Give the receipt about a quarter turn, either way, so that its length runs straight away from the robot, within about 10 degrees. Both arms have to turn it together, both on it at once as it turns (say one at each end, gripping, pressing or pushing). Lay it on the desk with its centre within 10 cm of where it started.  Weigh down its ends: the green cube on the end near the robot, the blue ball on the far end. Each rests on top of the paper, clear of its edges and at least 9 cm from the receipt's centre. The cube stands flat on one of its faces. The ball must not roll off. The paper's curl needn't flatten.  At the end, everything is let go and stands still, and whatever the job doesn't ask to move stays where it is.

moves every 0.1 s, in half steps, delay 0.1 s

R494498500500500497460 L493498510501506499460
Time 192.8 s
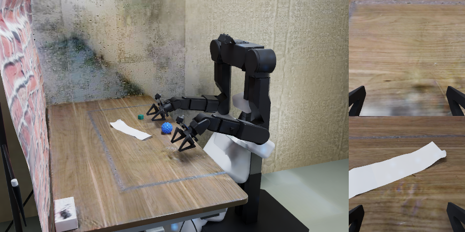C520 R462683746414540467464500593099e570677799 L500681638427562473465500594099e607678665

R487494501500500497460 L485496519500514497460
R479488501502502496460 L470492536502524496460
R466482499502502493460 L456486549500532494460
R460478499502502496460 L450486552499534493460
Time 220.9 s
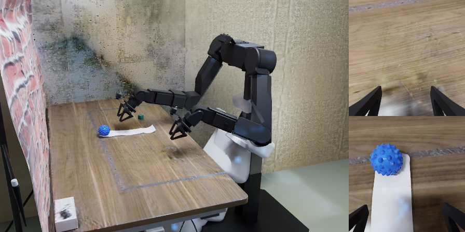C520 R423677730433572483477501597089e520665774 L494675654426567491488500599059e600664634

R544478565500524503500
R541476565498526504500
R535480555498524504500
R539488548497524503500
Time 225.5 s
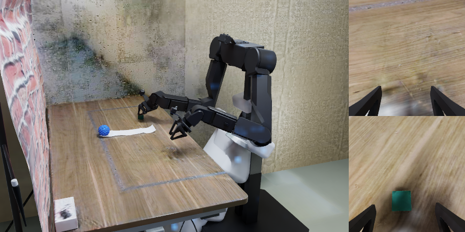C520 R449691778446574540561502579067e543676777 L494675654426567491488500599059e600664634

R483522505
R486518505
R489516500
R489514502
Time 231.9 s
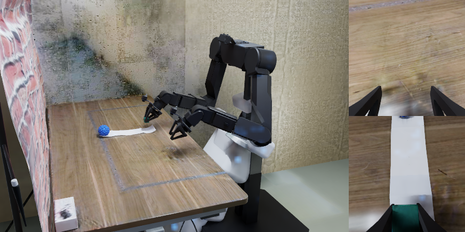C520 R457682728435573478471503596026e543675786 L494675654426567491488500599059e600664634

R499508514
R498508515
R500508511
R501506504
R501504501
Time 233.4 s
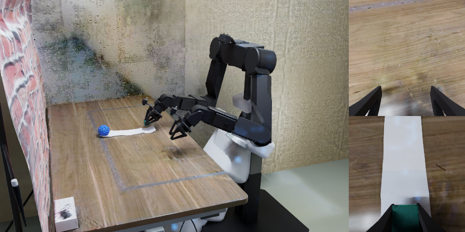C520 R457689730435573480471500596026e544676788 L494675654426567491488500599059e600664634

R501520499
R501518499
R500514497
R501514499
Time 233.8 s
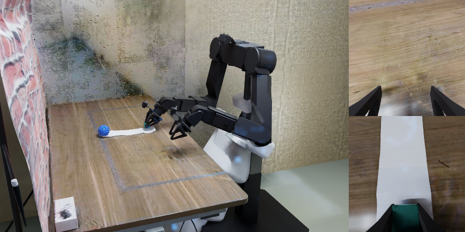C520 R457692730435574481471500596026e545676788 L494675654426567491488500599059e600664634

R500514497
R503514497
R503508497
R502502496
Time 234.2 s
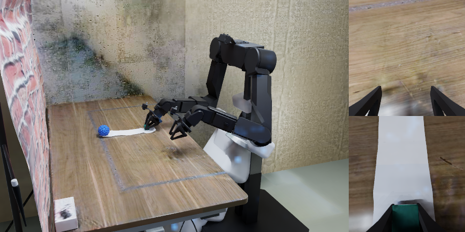C520 R457695730435574481471500596026e546676788 L494675654426567491488500599059e600664634

R500498494
R500498494
R499498496
R499498496
R499498496
R499498496
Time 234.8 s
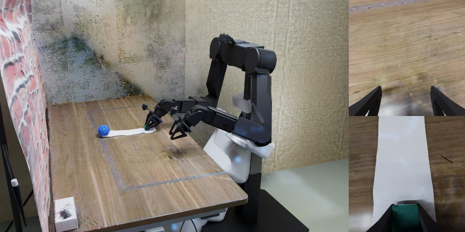C520 R457695730436574481471500596026e546676788 L494675654426567491488500599059e600664634

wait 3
R500498497500500500522
R501500499500500500522
R500500500500500500513
R501500499
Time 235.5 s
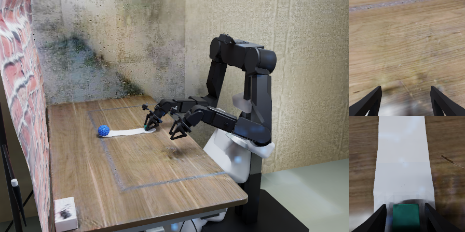C520 R457695730436574481471500596046e546676788 L494675654426567491488500599059e600664634

R500498497
hold
R504486502
R510474505
R517438512
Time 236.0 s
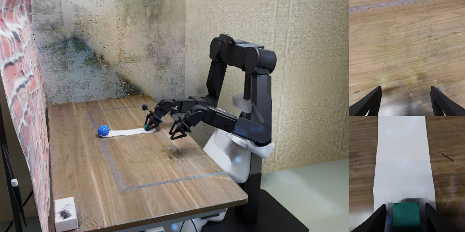C520 R458695730437575481471500596046e546676789 L494675654426567491488500599059e600664634

R523408522498500507500
R526394531498500510500
R524396546500500508500
R515414546500500508500
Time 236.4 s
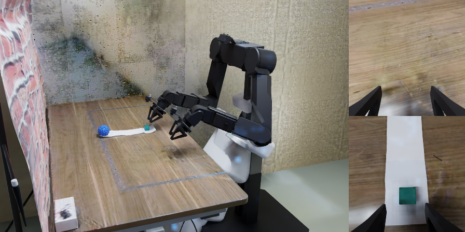C520 R464679733438576480470501595046e546676790 L494675654426567491488500599059e600664634

R508430539500502508500
R503460527500502506500
R497476517500502508500
R495486515
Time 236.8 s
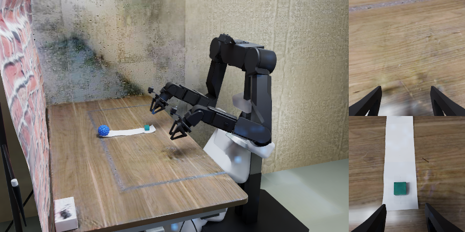C520 R466672737437575479470502595046e546675793 L494675654426567491488500599059e600664634

R498490515
R499492514
R499490514
R498494513
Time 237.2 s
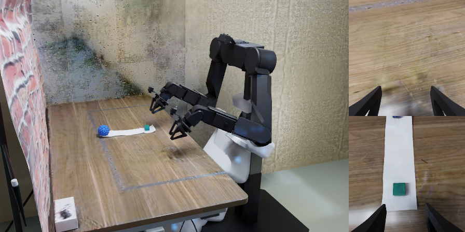C520 R466671738436574480471501596046e546675794 L494675654426567491488500599059e600664634

R498496507
R498498504
hold
hold
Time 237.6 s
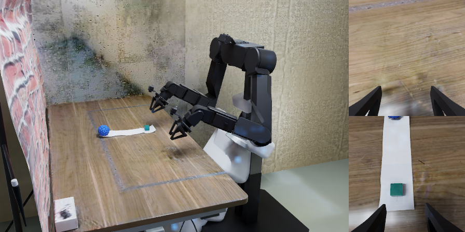C520 R465671738435574480471500596046e546675794 L494675654426567491488500599059e600664634

hold
hold
hold
hold
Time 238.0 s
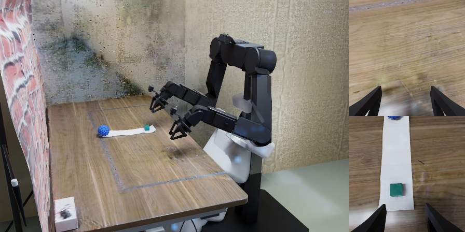C520 R465671738435574480471500596046e546675795 L494675654426567491488500599059e600664634

hold
hold
hold
hold
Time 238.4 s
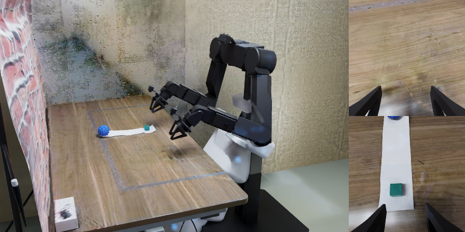C520 R465671738435574480471500596046e546675795 L494675654426567491488500599059e600664634

hold
hold
hold
hold
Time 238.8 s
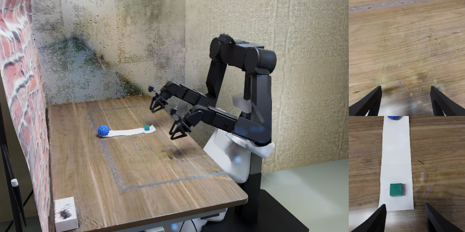C520 R465671739435574480471500596046e546675795 L494675654426567491488500599059e600664634

done
